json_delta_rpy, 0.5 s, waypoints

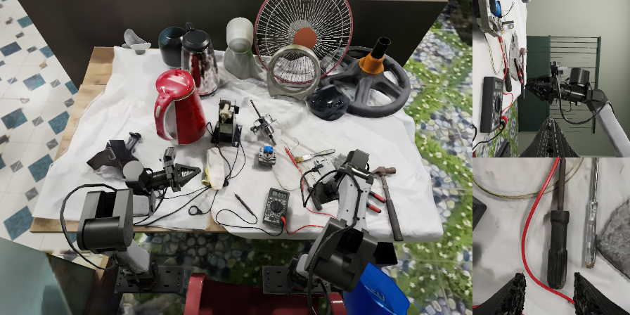R 259 -320 86, 25 13 -96, 34 -94 -4, 36. L 302 90 160, 29 -96 1, 0 1 100, 0. Camera -101 -21 968, 49 -2 -87, 0 -100 2

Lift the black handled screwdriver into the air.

{"right": {"position": {"x": 19.4, "y": -1.9, "z": -54.9}, "rotation": {"roll": -3.8, "pitch": 6.4, "yaw": -1.8}}, "left": {"position": {"x": 0.0, "y": 0.0, "z": 0.1}}}
